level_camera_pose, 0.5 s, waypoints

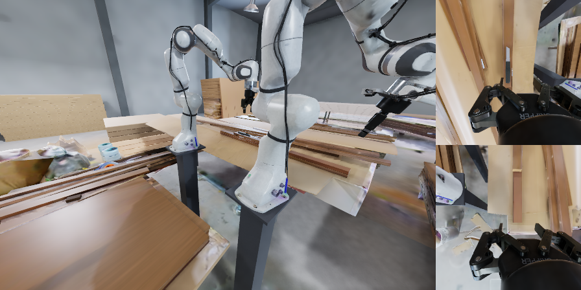R 631 171 584, -21 94 27, 77 -1 63, 87. L 232 150 1084, 0 100 1, -78 1 -62, 80. Camera 737, 0 36 93, 100 -1 0
R658543396479594527577499563087 L558537521500600501422501438080

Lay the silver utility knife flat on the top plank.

L559538521500600500422499438080
